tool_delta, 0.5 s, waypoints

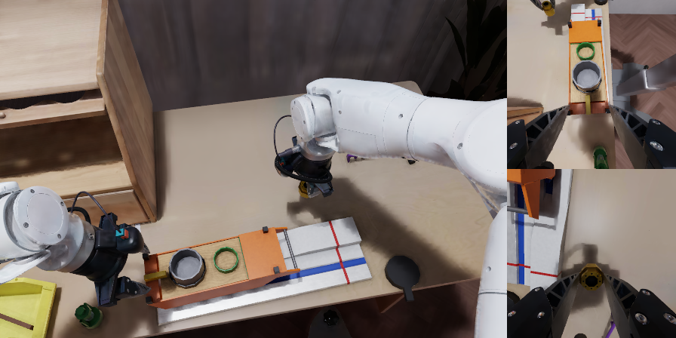R 124 729 434, 1 100 -1, -38 1 93, 38. L -197 656 213, 38 92 8, 18 1 -98, 62. Camera 817, 0 84 55, 100 0 0

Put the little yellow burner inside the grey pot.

R681448428500501431462 L409516499497473512499
